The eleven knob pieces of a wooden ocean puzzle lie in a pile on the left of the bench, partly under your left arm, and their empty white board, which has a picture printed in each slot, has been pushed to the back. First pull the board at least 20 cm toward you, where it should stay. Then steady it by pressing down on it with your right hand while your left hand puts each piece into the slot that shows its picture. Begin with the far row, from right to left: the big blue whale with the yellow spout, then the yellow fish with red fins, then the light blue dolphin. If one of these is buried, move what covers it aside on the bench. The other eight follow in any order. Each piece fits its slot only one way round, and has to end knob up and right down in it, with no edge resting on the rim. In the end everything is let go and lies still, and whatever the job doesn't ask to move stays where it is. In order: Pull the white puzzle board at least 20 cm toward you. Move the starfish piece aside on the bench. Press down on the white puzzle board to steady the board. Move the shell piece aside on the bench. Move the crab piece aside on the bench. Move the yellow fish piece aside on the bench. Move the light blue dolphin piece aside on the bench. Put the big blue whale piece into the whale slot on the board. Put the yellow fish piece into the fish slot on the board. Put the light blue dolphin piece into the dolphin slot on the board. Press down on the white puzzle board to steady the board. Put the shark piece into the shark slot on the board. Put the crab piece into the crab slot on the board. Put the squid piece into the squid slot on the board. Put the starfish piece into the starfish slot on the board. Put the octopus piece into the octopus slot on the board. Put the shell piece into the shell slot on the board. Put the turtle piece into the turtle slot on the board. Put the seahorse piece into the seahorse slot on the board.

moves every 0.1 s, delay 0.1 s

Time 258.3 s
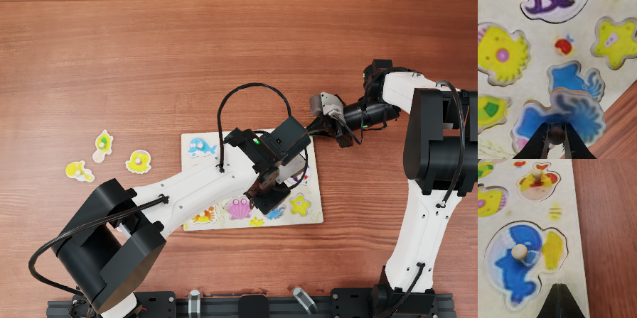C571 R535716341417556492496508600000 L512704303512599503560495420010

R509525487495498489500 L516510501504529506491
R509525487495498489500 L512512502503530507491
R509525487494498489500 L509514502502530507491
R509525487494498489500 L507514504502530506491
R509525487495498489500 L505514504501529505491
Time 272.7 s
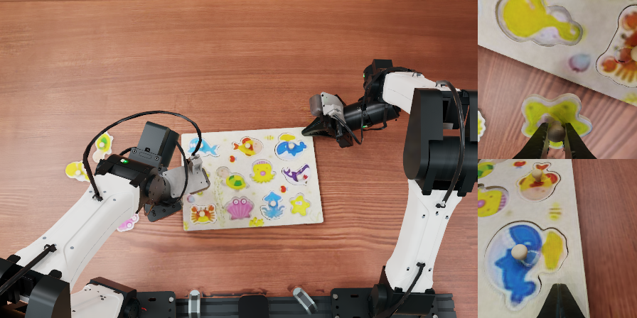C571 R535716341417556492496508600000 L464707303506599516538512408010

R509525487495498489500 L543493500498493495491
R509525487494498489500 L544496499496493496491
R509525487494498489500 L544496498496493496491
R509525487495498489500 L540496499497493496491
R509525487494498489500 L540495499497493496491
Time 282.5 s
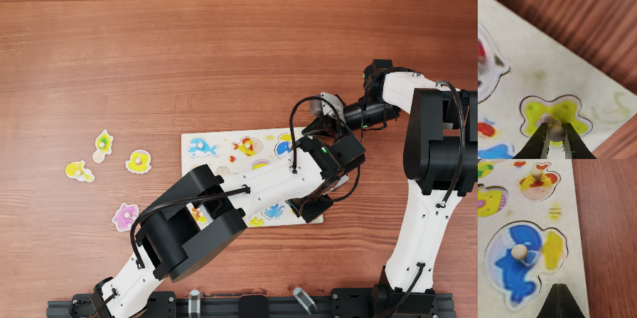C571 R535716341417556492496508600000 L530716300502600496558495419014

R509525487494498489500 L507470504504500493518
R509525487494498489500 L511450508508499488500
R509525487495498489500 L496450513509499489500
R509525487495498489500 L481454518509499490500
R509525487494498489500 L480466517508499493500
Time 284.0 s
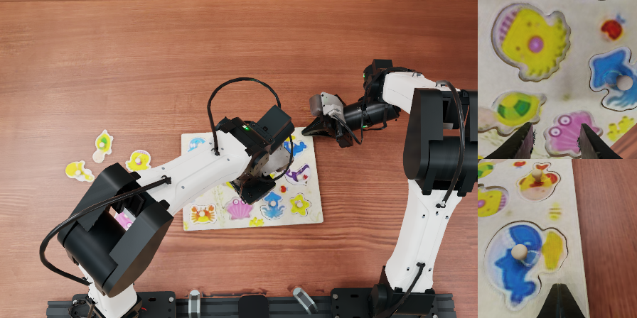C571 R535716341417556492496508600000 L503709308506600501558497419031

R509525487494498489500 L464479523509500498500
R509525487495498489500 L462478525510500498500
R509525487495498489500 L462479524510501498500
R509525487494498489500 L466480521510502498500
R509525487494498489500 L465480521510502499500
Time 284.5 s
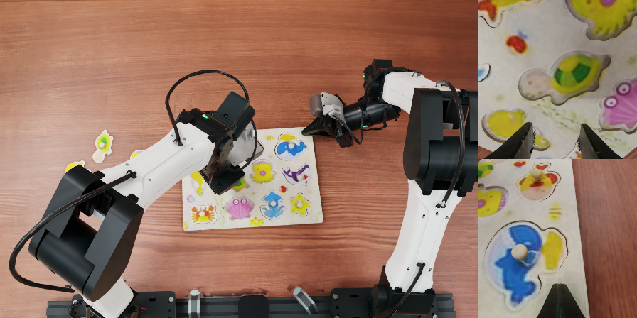C571 R535716341417556492496508600000 L488708314506600503560499420031

R509525487495498489500 L463480522510502500500
R509525487494498489500 L469480521509502500500
R509525487494498489500 L468481521509502500500
R509525487495498489500 L465481520509502500500
R509525487495498489500 L471481517509501500500
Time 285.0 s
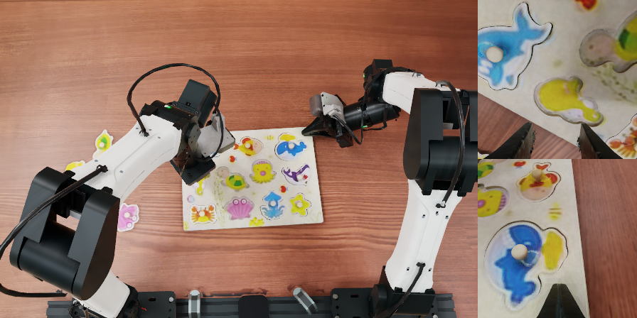C571 R535716341417556492496508600000 L473708319504600504559501419031

R509525487494498489500 L471481518510502500500
R509525487494498489500 L468481519510502501500
R509525487495498489500 L463482520509501501500
R509525487495498489500 L462481520509501501500
R509525487494498489500 L466482519509502502500
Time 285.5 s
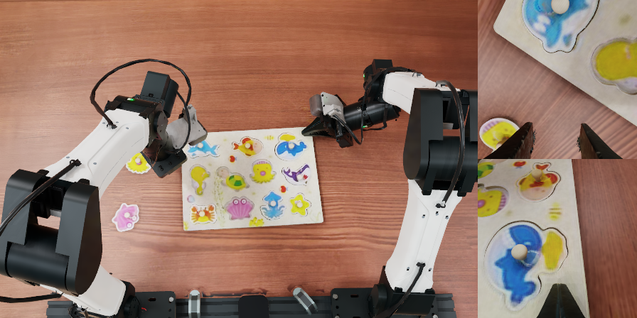C571 R535716341417556492496508600000 L460708323503600506560503420031

R509525487494498489500 L467482520509502502500
R509525487495498489500 L470483519508502502500
R509525487495498489500 L472485519508501502500
R509525487494498489500 L482485518508501502500
R509525487494498489500 L485489518506501502500
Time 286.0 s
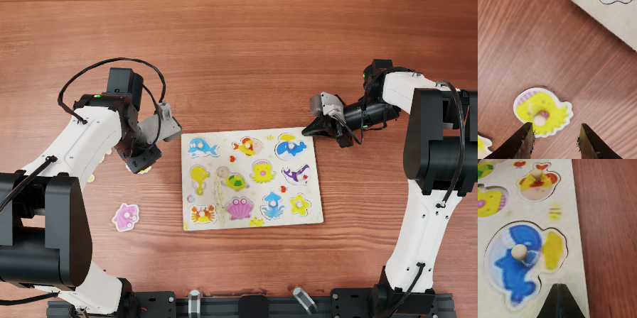C571 R535716341417556492496508600000 L448708325501600507559505419031

R509525487494498489500 L486491517505501501500
R509525487495498489500 L486491517505500501500
R509525487495498489500 L490490517506499501500
R509525487494498489500 L494489517506499501500
R509525487494498489500 L495490517505499501500
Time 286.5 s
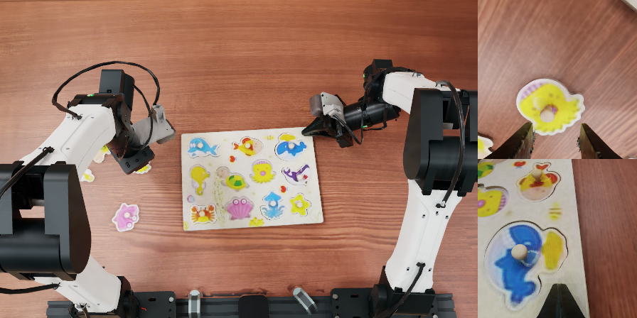C571 R535716341417556492496508600000 L444711325501600504558503418031

R509525487495498489500 L494489517506499501500
R509525487495498489500 L494489516506499501500
R509525487494498489500 L495490515505499501500
R509525487494498489500 L495491515505499501500
R509525487495498489500 L496489516506498501500
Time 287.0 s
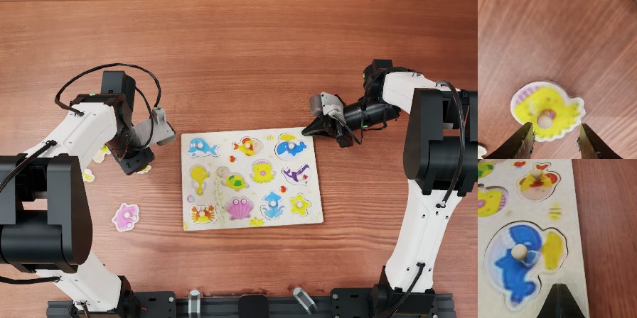C571 R535716341417556492496508600000 L444714324501600500557500418031

R509525487495498489500 L495485517507498501500
R509525487494498489500 L495484518508498501500
R509525487494498489500 L496484518508498501500
R509525487495498489500 L496484518508498501500
R509525487495498489500 L495484518508498501500
R509525487494498489500 L496485515507498501500
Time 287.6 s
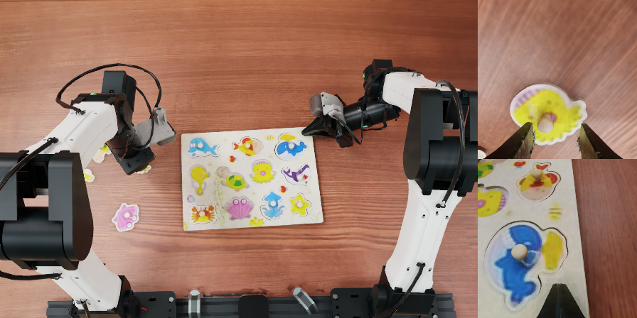C571 R535716341417556492496508600000 L444714325500600501557500418031

R509525487494498489500 L497488509505499500500
R509525487495498489500 L499490506504499500500
R509525487495498489500 L500492504
R509525487494498489500 L501495503
R509525487494498489500 L500498501
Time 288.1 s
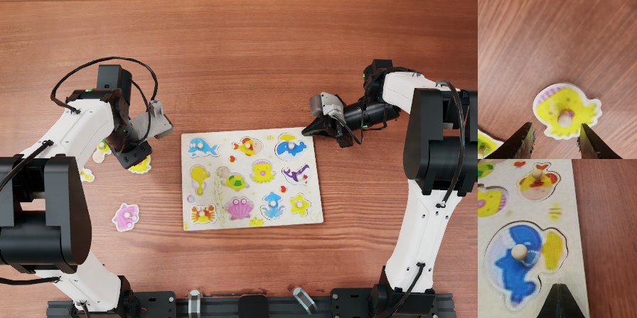C571 R535716341417556492496508600000 L443711328500600505558505419031

R509525487495498489500
R509525487495498489500
R509525487494498489500 L500505498498500500500
R509525487494498489500 L499509497496500500500
R509525487494498489500 L499512496495500500500
R509525487495498489500 L498515495494500500500
R509525487495498489500 L499518492493500500500
R509525487494498489500 L499519491492500500500
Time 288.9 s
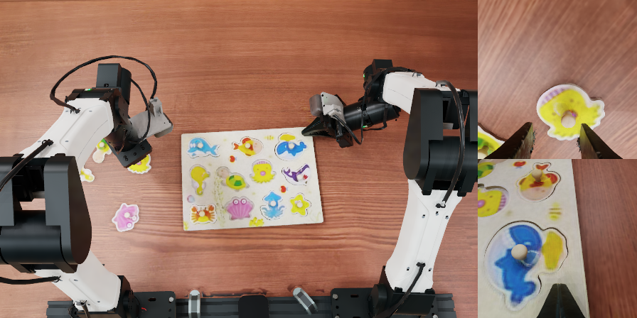C571 R535716341417556492496508600000 L442712328500600505558504419031

R509525487494498489500 L500519491492500500500
R509525487495498489500 L500518491493500500500
R509525487495498489500 L500514492494500500500
R509525487494498489500 L500512493495500500500
R509525487494498489500 L499512493495500500500
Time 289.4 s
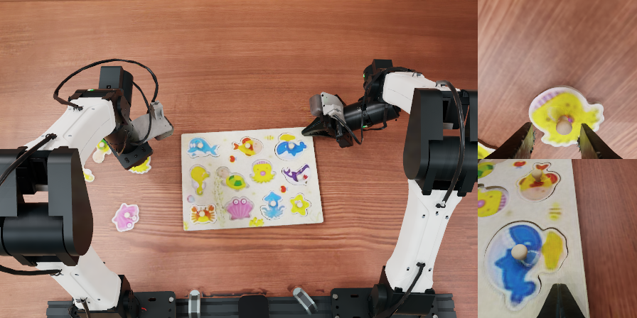C571 R535716341417556492496508600000 L442714328500600502559502419031

R509525487495498489500 L500512493495500500500
R509525487495498489500 L500512493495501500500
R509525487494498489500 L500512493495501500500
R509525487494498489500 L500509494496500500500
R509525487495498489500 L500505496
R509525487495498489500 L500502497
R509525487494498489500 L500502498
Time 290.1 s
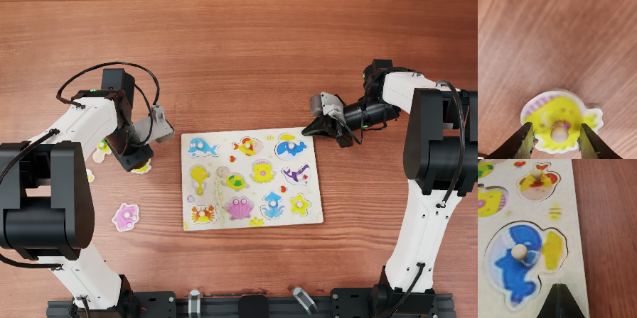C571 R535716341417556492496508600000 L442717327500600499559499419031

R509525487494498489500 L500501498
R509525487495498489500 L500501498
R509525487495498489500
R509525487494498489500
R509525487494498489500 L500500499500500500469
R509525487495498489500 L500500499500500500469
R509525487494498489500 L500500499500501500491
R509525487494498489500 L500500499500501500491
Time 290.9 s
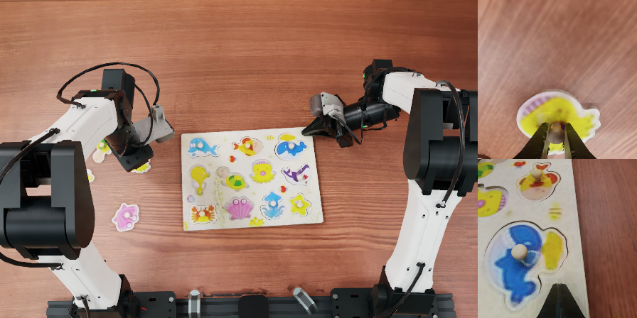C571 R535716341417556492496508600000 L442717326500600498559499419010

R509525487495498489500 L500500499500500500491
R509525487495498489500 L500493502502500500491
R509525487494498489500 L500485505505500500491
R509525487494498489500 L500472510511500500491
R509525487495498489500 L500459515515500500491
R509525487495498489500 L514461510514499499491
R509525487494498489500 L529472505510498498491
R509525487494498489500 L537482500506497497491
R509525487494498489500 L543489496502496496491
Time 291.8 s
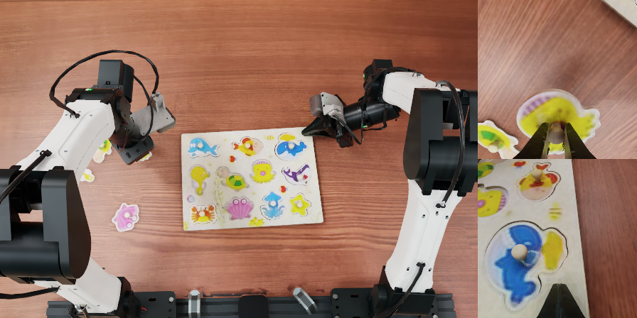C571 R535716341417556492496508600000 L446706330500599512559510420010

R509525487495498489500 L543492494501494496491
R509525487495498489500 L544492495501493495491
R509525487494498489500 L546492496500493495491
R509525487494498489500 L547492496500492495491
R509525487495498489500 L543492500501493495491
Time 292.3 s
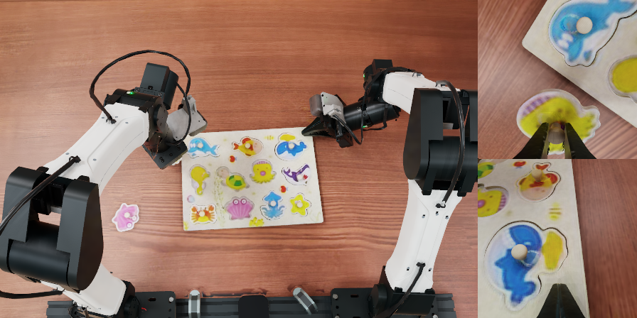C571 R535716341417556492496508600000 L463706327502599510561507421010

R509525487494498489500 L544493501500493495491
R509525487494498489500 L546495500499492495491
R509525487495498489500 L541495501499493495491
R509525487495498489500 L542495500499493495491
R509525487494498489500 L545495499498492495491
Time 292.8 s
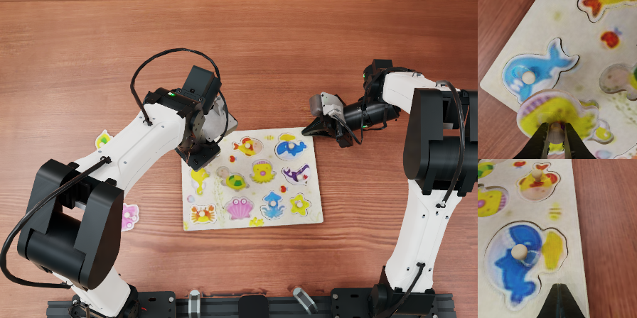C571 R535716341417556492496508600000 L478705325504599510566505425010

R509525487494498489500 L538495500499494495491
R509525487495498489500 L539496499499493495491
R509525487495498489500 L541495498498493495491
R509525487494498489500 L546495498498493495491
R509525487494498489500 L548496497498493495491
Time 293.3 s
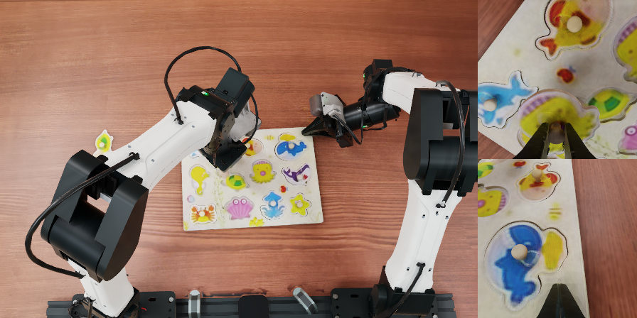C571 R535716341417556492496508600000 L491705324505600507571502429010

R509525487495498489500 L544496497498492495491
R509525487494498489500 L541497497498491496491
R509525487494498489500 L537499496497491496491
R509525487495498489500 L534501496497492497491
R509525487495498489500 L525500497498494497491
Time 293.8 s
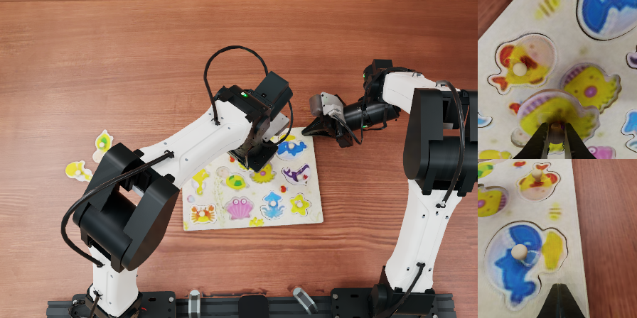C571 R535716341417556492496508600000 L505706323506600505576499435010

R509525487494498489500 L521504497497494498491
R509525487494498489500 L518505497497494498491
R509525487495498489500 L517506498497496498491
R509525487495498489500 L514506496497497499491
R509525487494498489500 L512504498498498499491
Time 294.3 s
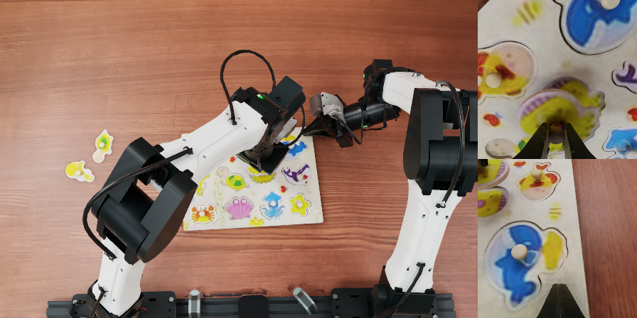C571 R535716341417556492496508600000 L509710322504600502580498440010

R509525487494498489500 L511504497
R509525487495498489500 L510503498498499499491
R509525487495498489500 L509504497
R509525487494498489500 L509506498498500499491
R509525487494498489500 L509504497
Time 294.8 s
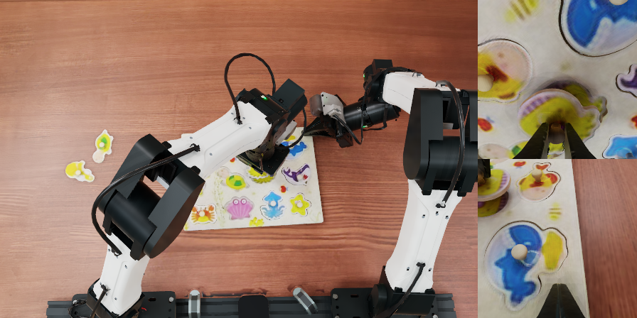C571 R535716341417556492496508600000 L509712321502600500581498442010

R509525487494498489500 L509502497
R509525487495498489500 L509500497
R509525487495498489500 L509500497
R509525487494498489500 L508500497
R509525487494498489500 L509500497
R509525487495498489500 L508500498
R509525487495498489500 L506499500
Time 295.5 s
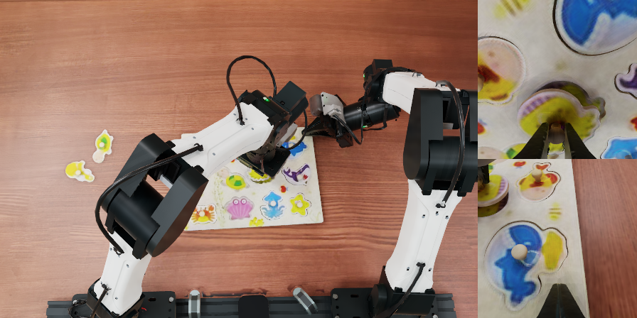C571 R535716341417556492496508600000 L510714320502600498581497442010

R509525487494498489500 L504498502
R509525487494498489500 L502498502
R509525487495498489500
R509525487495498489500
R509525487494498489500
R509525487494498489500 L501500501
R509525487495498489500 L502501500500501501491
R509525487495498489500 L501503500
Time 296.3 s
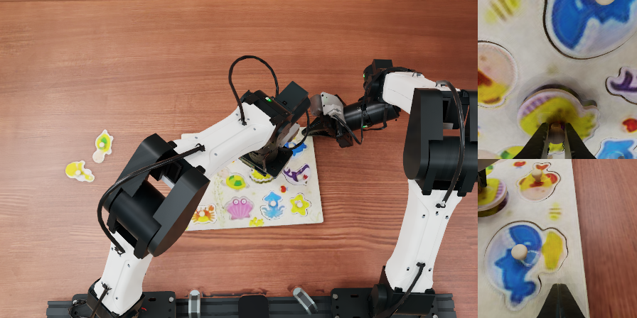C571 R535716341417556492496508600000 L511713321503600498581496442010

R509525487494498489500 L499505499499501501491
R509525487494498489500 L497507498498501502491
R509525487495498489500 L497508498498501502491
R509525487495498489500 L497508498498501502491
R509525487494498489500 L497507498
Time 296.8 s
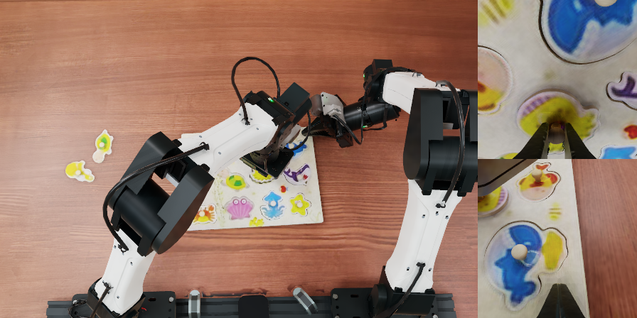C571 R535716341417556492496508600000 L512715320502600497581496442010

R509525487494498489500 L497505498
R509525487495498489500 L497505498
R509525487495498489500 L497505498
R509525487494498489500 L497505498
R509525487494498489500 L497505498
R509525487495498489500 L497505498
R509525487495498489500 L497505498
R509525487494498489500 L497505498
R509525487494498489500 L497505498
R509525487495498489500 L497505498
R509525487494498489500 L497505498
R509525487494498489500 L495505496498503503491
R509525487495498489500 L493505493497506503491
R509525487495498489500 L492505493496507504491
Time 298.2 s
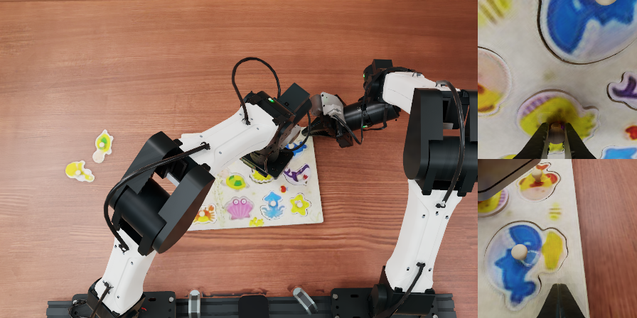C571 R535716341417556492496508600000 L512715320502600497580496440010

R509525487494498489500 L493505494496497504491
R509525487494498489500 L493505494496488504491
R509525487494498489500 L493505493497495503491
R509525487495498489500 L493505493497505503491
R509525487495498489500 L494505495498502503491
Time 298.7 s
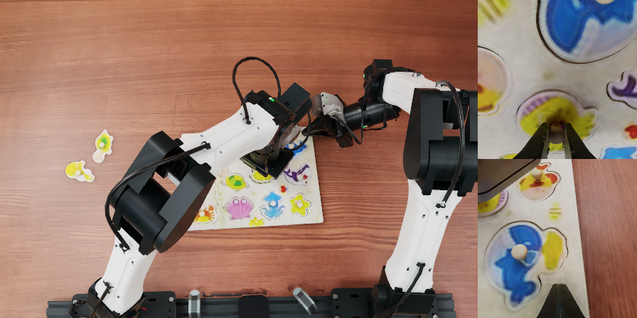C571 R535716341417556492496508600000 L512715320502600496580496440010

R509525487494498489500 L496506497499496502491
R509525487494498489500 L497505497498494502491
R509525487494498489500 L495506495498494503491
R509525487495498489500 L495506496498495503491
R509525487495498489500 L494506496498496503491
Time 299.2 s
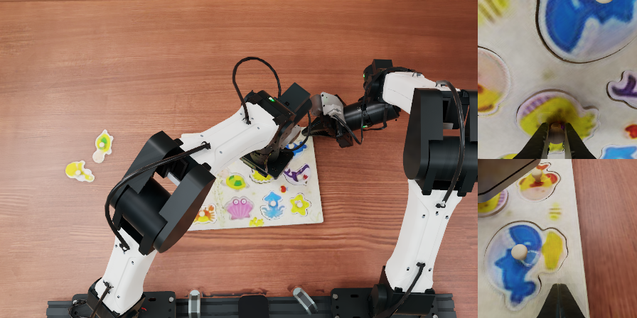C571 R535716341417556492496508600000 L512715320502600496580496441010

R509525487494498489500 L494505496498497503491
R509525487494498489500 L494505496498497503491
R509525487495498489500 L495506496498497503491
R509525487495498489500 L495505496498497503491
R509525487494498489500 L493505494497494504491
R509525487494498489500 L491505492497492504491
R509525487495498489500 L491505492497500504491
R509525487495498489500 L491505492497509504491
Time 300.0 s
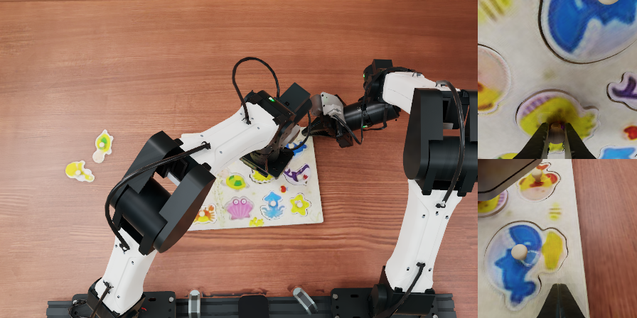C571 R535716341417556492496508600000 L512715320502600496582496443010

R509525487494498489500 L490505492497502504491
R509525487494498489500 L490505492496492505491
R509525487494498489500 L493505494497495504491
R509525487495498489500 L496505496498500502491
R509525487495498489500 L498502498500504501491
